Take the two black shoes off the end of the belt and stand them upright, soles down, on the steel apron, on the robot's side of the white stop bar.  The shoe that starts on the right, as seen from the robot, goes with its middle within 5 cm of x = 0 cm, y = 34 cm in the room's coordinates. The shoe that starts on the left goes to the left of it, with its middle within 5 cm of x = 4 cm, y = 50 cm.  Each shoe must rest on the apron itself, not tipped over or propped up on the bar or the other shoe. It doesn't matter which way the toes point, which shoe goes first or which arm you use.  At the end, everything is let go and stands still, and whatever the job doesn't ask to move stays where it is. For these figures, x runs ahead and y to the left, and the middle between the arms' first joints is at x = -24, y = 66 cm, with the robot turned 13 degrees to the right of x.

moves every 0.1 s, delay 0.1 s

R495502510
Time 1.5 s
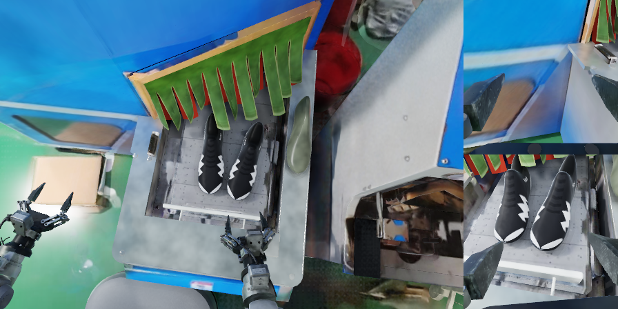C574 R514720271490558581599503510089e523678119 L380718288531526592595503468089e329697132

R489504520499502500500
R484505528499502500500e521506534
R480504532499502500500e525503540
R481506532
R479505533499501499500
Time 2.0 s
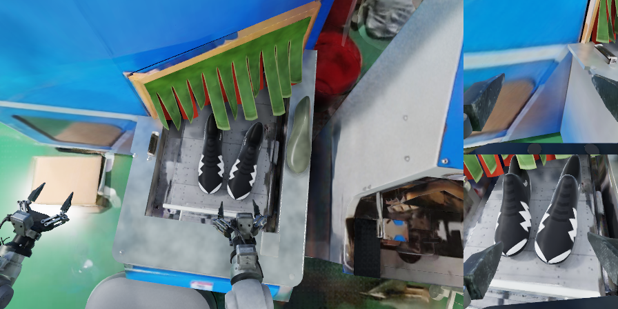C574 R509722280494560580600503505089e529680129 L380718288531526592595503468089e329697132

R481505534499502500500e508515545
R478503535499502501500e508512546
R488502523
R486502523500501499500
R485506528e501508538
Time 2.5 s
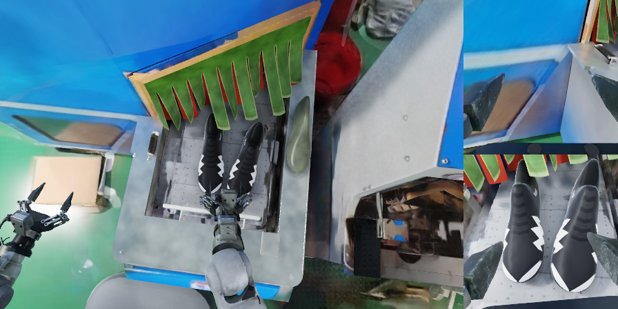C574 R500725295498562579600502501089e531688150 L380718288531526592595503468089e329697132

R479505533499502501500e502507545
R488502523
R487501522500501500500
R488505522e497504530
R486504522499501500500e500499531
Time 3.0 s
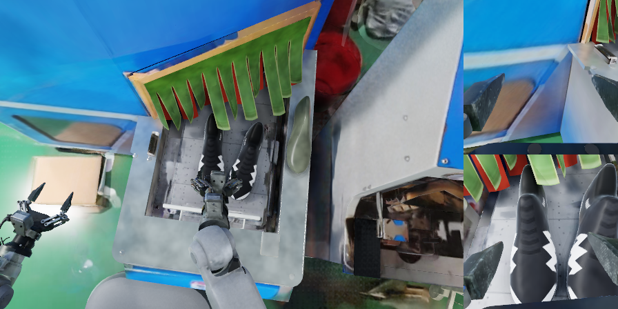C574 R493727307501563578600502498089e529693166 L380718288531526592595503468089e329697132

R492502519
R492501516500501499500
R495501509
R495501507e510487515
R497501507e515482516
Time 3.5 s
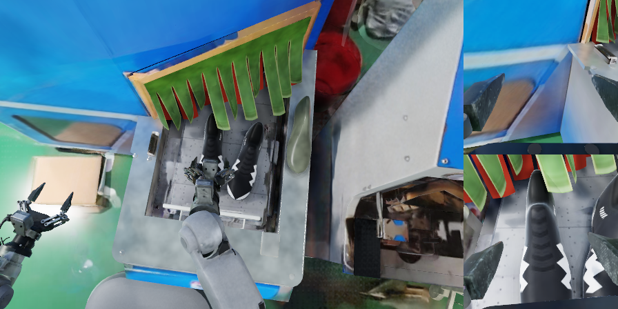C574 R489728314503564577600501496089e528694175 L380718288531526592595503468089e329697132

R500501508499500498500
R497501507
R496501507e506490514
R496502507500501500500e509486515
R501500506
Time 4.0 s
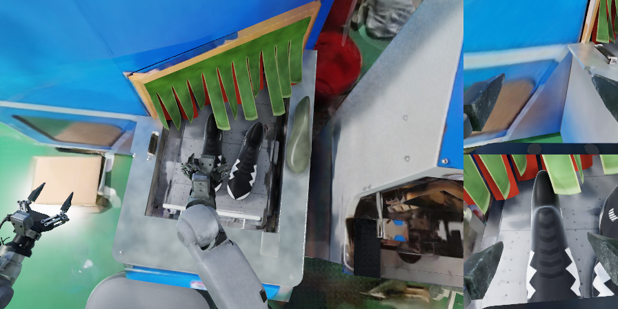C574 R487729318503565576600501495089e532689182 L380718288531526592595503468089e329697132

R499500503
Re503496503
Re503496503
R502499501
R502499501
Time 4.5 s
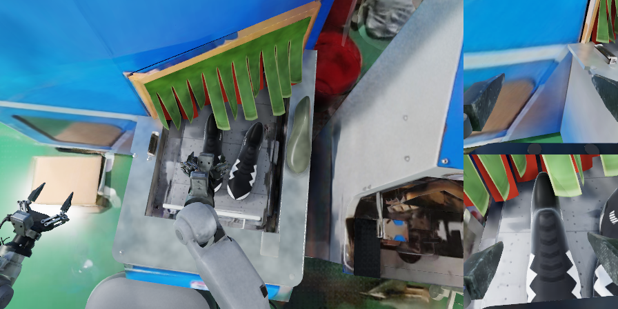C574 R486730318503565576600501495089e533686185 L380718288531526592595503468089e329697132

hold
hold
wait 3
R500509505500501500500
R500517510500502500500
R498525514499502501500e495501515
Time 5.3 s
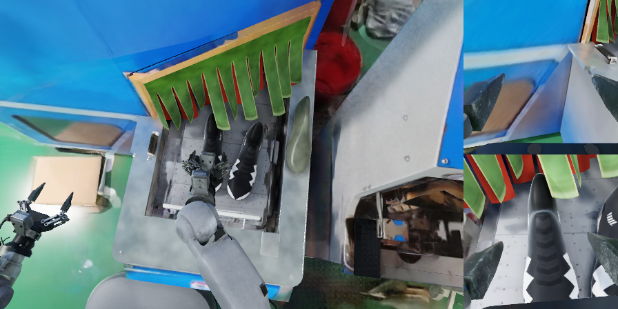C574 R487731320505564577600500494089e533686186 L380718288531526592595503468089e329697132

R498528516e495499517
R501527517
R500527516
R500524514
R500521511
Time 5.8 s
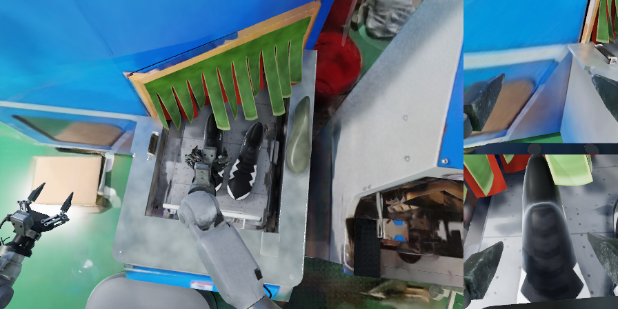C574 R488743327505565576600501492089e529688192 L380718288531526592595503468089e329697132

R499512506500501500460e498498508
R498504502500501500460e501496506
R498499501500499500460
R499500500500499500460
R499500500500500500460
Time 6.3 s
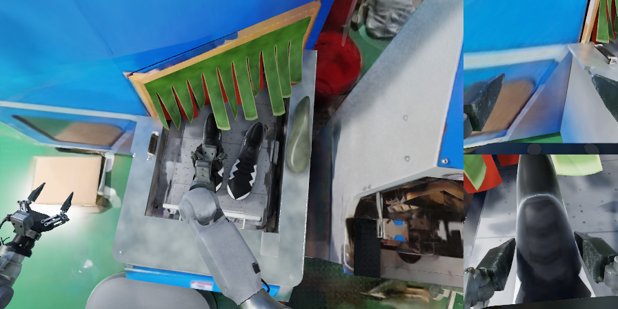C574 R488748330506565576600501492065e528688195 L380718288531526592595503468089e329697132

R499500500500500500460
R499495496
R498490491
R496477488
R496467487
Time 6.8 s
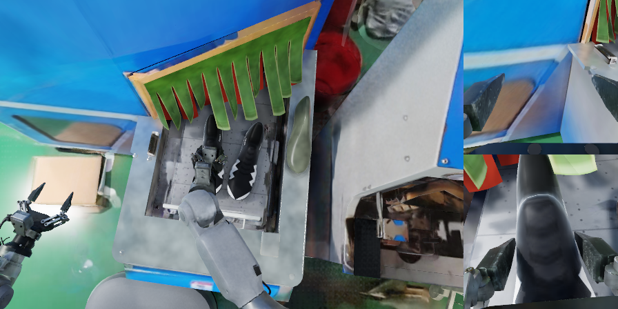C574 R488746327506565575600501491065e530686194 L380718288531526592595503468089e329697132

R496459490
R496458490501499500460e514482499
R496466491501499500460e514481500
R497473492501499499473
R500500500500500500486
